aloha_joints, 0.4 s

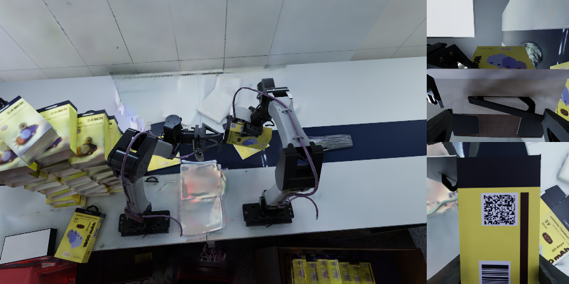R joints 1 90 79 -73 -25 -73, 294 -171 202, 9 42 -90, 97 -26 -3, 44. L joints -25 111 42 60 72 98, 278 -62 171, -13 -99 -5, -2 5 -100, 72. Camera -145 -22 968, 46 -3 -89, -8 -100 -1
[-0.441, 1.940, 0.731, 1.040, 1.253, 1.705, 0.81, 0.018, 1.573, 1.376, -1.272, -0.435, -1.266, 0.49]

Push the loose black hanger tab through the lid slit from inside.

[-0.446, 1.936, 0.730, 1.039, 1.249, 1.703, 0.71, 0.018, 1.573, 1.376, -1.272, -0.435, -1.266, 0.37]
